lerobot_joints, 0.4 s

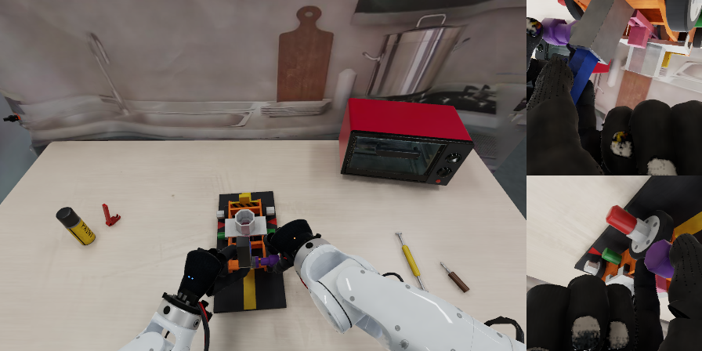R joints -70 -48 30 -112 -61 26 24, 394 -30 97, -11 47 -88, -99 -8 8, 20, tips -2 -136 192, 3 -170 186, -4 -127 90, 6 -125 86, 10 -127 69. L joints 98 -58 -48 -97 55 6 42, 370 28 136, 27 -84 -46, 92 8 38, 10, tips -15 149 186, -14 161 176, -11 134 94, -1 132 79, 10 126 67. Camera 93 -15 699, 68 1 -73, 0 -100 -2
{"right_j1.pos": -70.2, "right_j2.pos": -47.9, "right_j3.pos": 30.4, "right_j4.pos": -112.4, "right_j5.pos": -61.3, "right_j6.pos": 25.9, "right_j7.pos": 24.2, "right_grip.pos": 23, "right_thumb_x.pos": -2.4, "right_thumb_y.pos": -136.5, "right_thumb_z.pos": 192.2, "right_index_x.pos": 3.3, "right_index_y.pos": -170.3, "right_index_z.pos": 186.0, "right_middle_x.pos": -3.7, "right_middle_y.pos": -127.0, "right_middle_z.pos": 90.3, "right_ring_x.pos": 6.4, "right_ring_y.pos": -125.2, "right_ring_z.pos": 85.7, "right_little_x.pos": 10.2, "right_little_y.pos": -126.8, "right_little_z.pos": 69.3, "left_j1.pos": 98.3, "left_j2.pos": -57.6, "left_j3.pos": -48.2, "left_j4.pos": -96.9, "left_j5.pos": 54.7, "left_j6.pos": 6.5, "left_j7.pos": 41.8, "left_grip.pos": 11, "left_thumb_x.pos": -14.6, "left_thumb_y.pos": 149.2, "left_thumb_z.pos": 185.8, "left_index_x.pos": -14.4, "left_index_y.pos": 160.8, "left_index_z.pos": 176.1, "left_middle_x.pos": -11.0, "left_middle_y.pos": 133.8, "left_middle_z.pos": 94.4, "left_ring_x.pos": -1.4, "left_ring_y.pos": 131.8, "left_ring_z.pos": 79.4, "left_little_x.pos": 9.8, "left_little_y.pos": 125.8, "left_little_z.pos": 67.1}

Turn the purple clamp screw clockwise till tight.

{"right_j1.pos": -75.4, "right_j2.pos": -46.8, "right_j3.pos": 26.0, "right_j4.pos": -111.6, "right_j5.pos": -74.7, "right_j6.pos": 33.2, "right_j7.pos": 10.6, "right_grip.pos": 0, "right_thumb_x.pos": -2.5, "right_thumb_y.pos": -136.4, "right_thumb_z.pos": 192.2, "right_index_x.pos": 3.2, "right_index_y.pos": -170.4, "right_index_z.pos": 186.1, "right_middle_x.pos": -3.8, "right_middle_y.pos": -127.0, "right_middle_z.pos": 90.2, "right_ring_x.pos": 6.4, "right_ring_y.pos": -125.2, "right_ring_z.pos": 85.7, "right_little_x.pos": 10.3, "right_little_y.pos": -126.7, "right_little_z.pos": 69.4, "left_j1.pos": 98.3, "left_j2.pos": -57.6, "left_j3.pos": -48.2, "left_j4.pos": -96.9, "left_j5.pos": 54.7, "left_j6.pos": 6.5, "left_j7.pos": 41.8, "left_grip.pos": 0, "left_thumb_x.pos": -14.9, "left_thumb_y.pos": 149.6, "left_thumb_z.pos": 185.7, "left_index_x.pos": -14.5, "left_index_y.pos": 160.9, "left_index_z.pos": 176.1, "left_middle_x.pos": -10.9, "left_middle_y.pos": 133.8, "left_middle_z.pos": 94.4, "left_ring_x.pos": -1.5, "left_ring_y.pos": 131.8, "left_ring_z.pos": 79.4, "left_little_x.pos": 9.8, "left_little_y.pos": 125.8, "left_little_z.pos": 67.1}
